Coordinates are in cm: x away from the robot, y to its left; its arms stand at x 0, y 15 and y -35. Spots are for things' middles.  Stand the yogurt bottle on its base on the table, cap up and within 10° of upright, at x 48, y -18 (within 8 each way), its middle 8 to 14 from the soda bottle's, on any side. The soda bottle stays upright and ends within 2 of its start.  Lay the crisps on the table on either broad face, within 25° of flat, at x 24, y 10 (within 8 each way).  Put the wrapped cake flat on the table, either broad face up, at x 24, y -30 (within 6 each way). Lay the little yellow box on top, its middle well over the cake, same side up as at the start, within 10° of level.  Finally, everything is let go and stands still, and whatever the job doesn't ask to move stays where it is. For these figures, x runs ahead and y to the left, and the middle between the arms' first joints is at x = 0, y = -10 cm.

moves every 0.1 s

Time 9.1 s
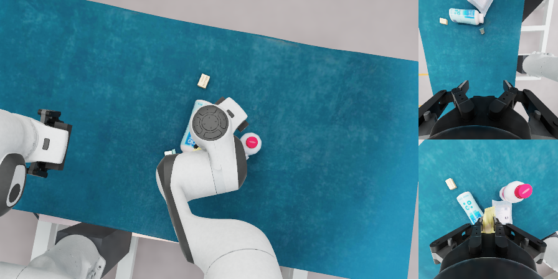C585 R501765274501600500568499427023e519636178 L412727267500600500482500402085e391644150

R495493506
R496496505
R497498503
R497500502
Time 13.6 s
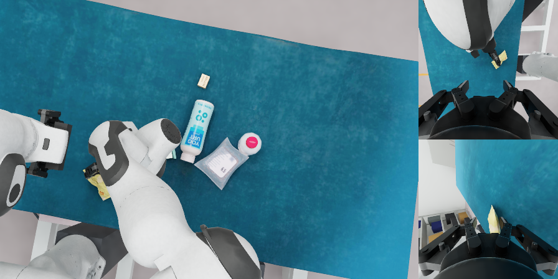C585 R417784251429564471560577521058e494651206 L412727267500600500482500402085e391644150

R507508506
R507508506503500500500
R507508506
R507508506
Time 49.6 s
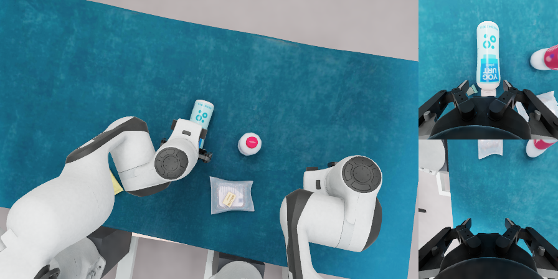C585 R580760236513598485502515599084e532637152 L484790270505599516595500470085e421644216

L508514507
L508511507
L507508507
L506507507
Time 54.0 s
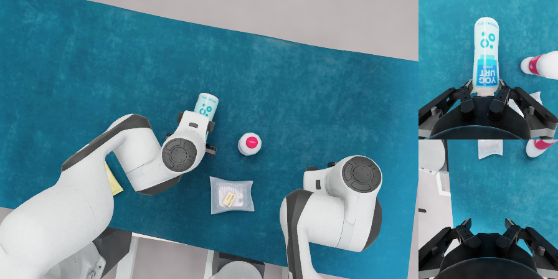C585 R580760236513598485502515599084e532637152 L488780273504599515596500470061e419642211

L491485496
L492484497
L493484497
L494484497
L494484497
L494484497
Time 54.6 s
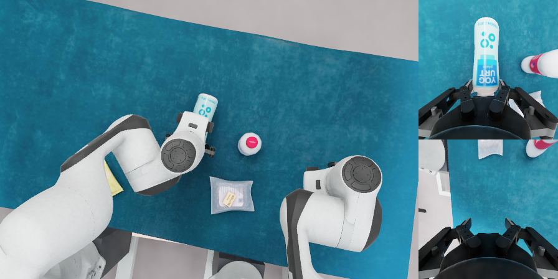C585 R580760236513598485502515599084e532637152 L488780272504599515595500470061e418641210

L494484497
L494485498
L495487500
L497491501
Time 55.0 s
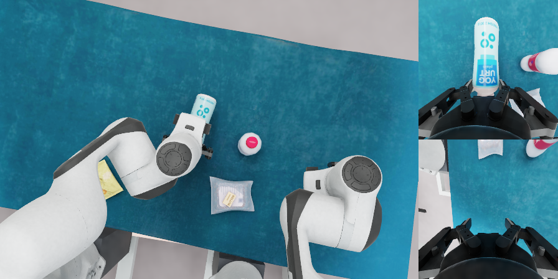C585 R580760236513598485502515599084e532637152 L486777271505599516595500469061e416640207

L499496501
hold
L503502501
L503502501
L503502501
L503502501
L503502502
L503502502
L503502502
L503502502
L506499503492497498490
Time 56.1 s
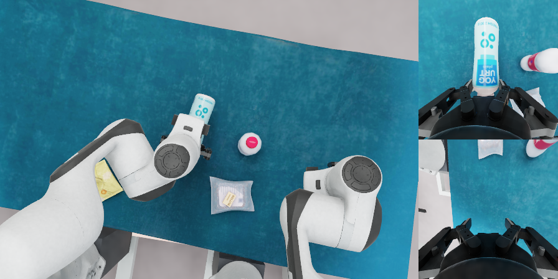C585 R580760236513598485502515599084e532637152 L486776271505599516595500470061e415639206

L509496505484493497490
L513491510474490497490
L518487516468487496490
L523486520465486495490
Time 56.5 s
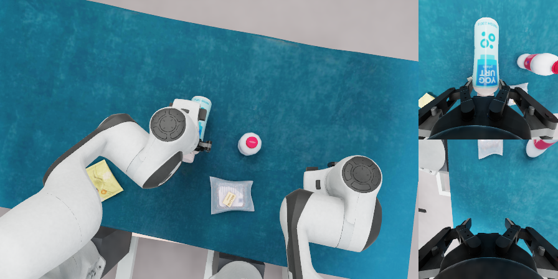C585 R580760236513598485502515599084e532637152 L487771270508599490598491482061e415640208

L526489522463485495490
L527494522461484495490
L527497522460484495490
L526498523460484495490
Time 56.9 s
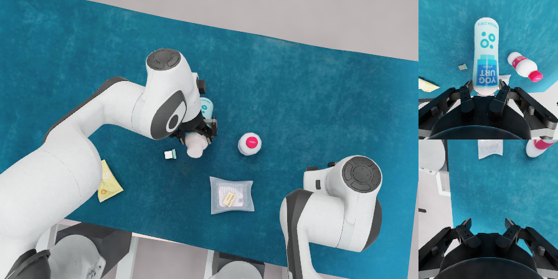C585 R580760236513598485502515599084e532637152 L492764273518587455598482504061e417646222

L525497523460484495490
L523496523460483497490
L522495523459483498490
L521494523459483499490
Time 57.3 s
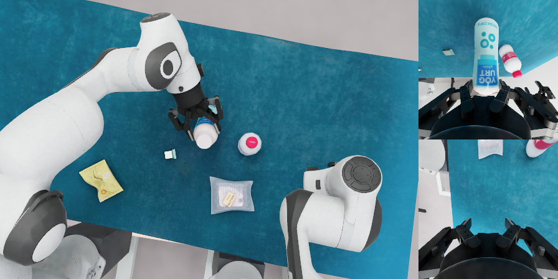C585 R580760236513598485502515599084e532637152 L498759276533561428594481527061e418658239

L520494522459484499490
L518497521461485500490
L516499519463486501490
L513510516470490502490
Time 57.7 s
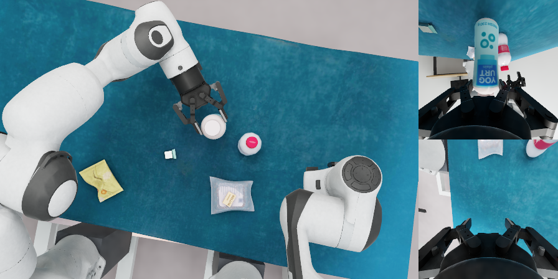C585 R580760236513598485502515599084e532637152 L503755281548530417588490547061e417671252

L510520512477493502490
L507525508485496503490
L505526504490498504490
L503522502493500505490
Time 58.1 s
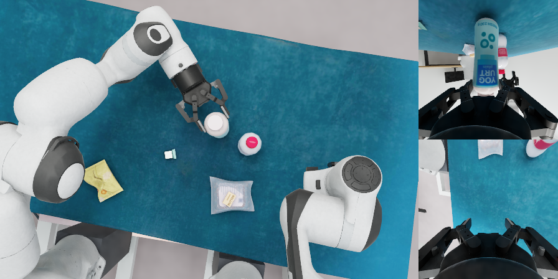C585 R580760236513598485502515599084e532637152 L505761283552519417585494552061e417680257

L502518502494500505490
L501515502495500505490
L501515502495501505490
L501514501495501505490
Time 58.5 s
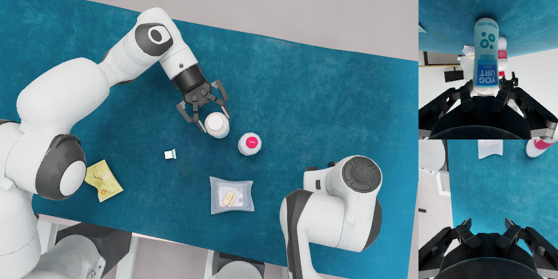C585 R580760236513598485502515599084e532637152 L505762283552518417585494552061e417681258

L501513501496501505490
L500512500496501505490
L500511500496501505490
L500511500496501505490
L500511500496501505490
L500511499496501505490
